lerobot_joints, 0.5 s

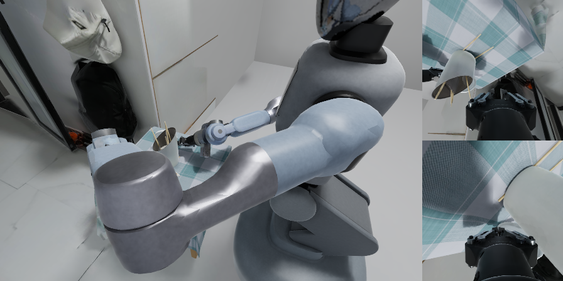R joints -42 68 -19 93 -101 -21 -55, 578 -122 20, 82 -12 -57, 49 65 58, 2. L joints -37 -40 90 -85 94 -16 -17, 631 131 184, 45 -58 -68, 77 64 -3, 17. Camera 111 569 775, 27 -70 -67, -93 -36 0
{"right_j1.pos": -42.3, "right_j2.pos": 67.7, "right_j3.pos": -18.9, "right_j4.pos": 92.5, "right_j5.pos": -100.6, "right_j6.pos": -21.1, "right_j7.pos": -55.1, "right_grip.pos": 2, "left_j1.pos": -36.9, "left_j2.pos": -40.2, "left_j3.pos": 90.0, "left_j4.pos": -84.6, "left_j5.pos": 94.1, "left_j6.pos": -15.9, "left_j7.pos": -16.9, "left_grip.pos": 16}

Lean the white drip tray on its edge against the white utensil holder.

{"right_j1.pos": -42.6, "right_j2.pos": 66.6, "right_j3.pos": -19.8, "right_j4.pos": 92.7, "right_j5.pos": -101.9, "right_j6.pos": -20.6, "right_j7.pos": -53.5, "right_grip.pos": 0, "left_j1.pos": -36.9, "left_j2.pos": -40.2, "left_j3.pos": 90.0, "left_j4.pos": -84.6, "left_j5.pos": 94.1, "left_j6.pos": -15.9, "left_j7.pos": -16.9, "left_grip.pos": 17}
